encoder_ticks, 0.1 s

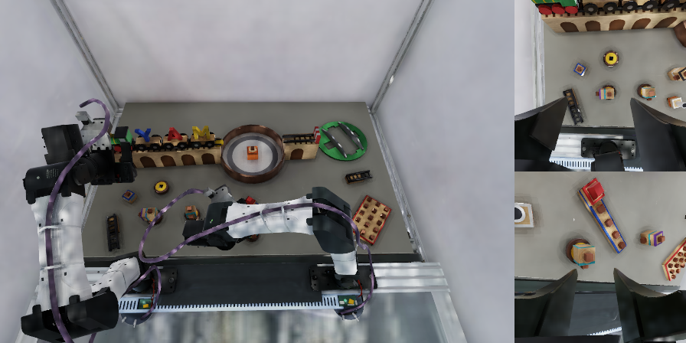R joints 82 110 88 -78 43 59, 133 -14 115, 64 -20 -74, 28 -83 47, 49. L joints 13 54 73 -65 10 9, 229 337 271, 70 -1 -71, 0 -100 1, 84. Camera -184 -23 902, 54 -2 -84, -2 -100 2
2982,3299,3046,1156,2540,2722,49,2199,2666,2878,1304,2164,2149,84

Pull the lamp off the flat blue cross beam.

2806,3365,3184,1146,2254,2315,52,2199,2666,2878,1304,2164,2149,84
